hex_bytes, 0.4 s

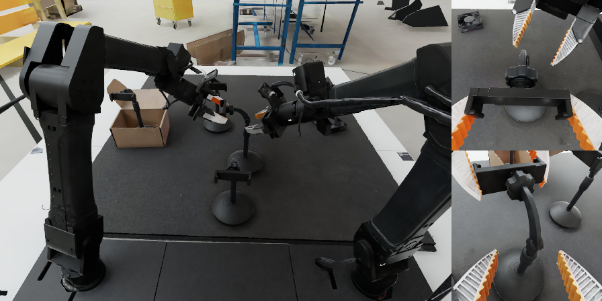R 81 383 572, -70 54 47, 48 -14 87, 58. L -8 364 596, 86 51 -4, -5 1 -100, 73. Camera 561, 0 65 76, 100 0 0

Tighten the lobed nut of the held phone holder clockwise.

9088347D49F38BC6725958008008008008008005C7
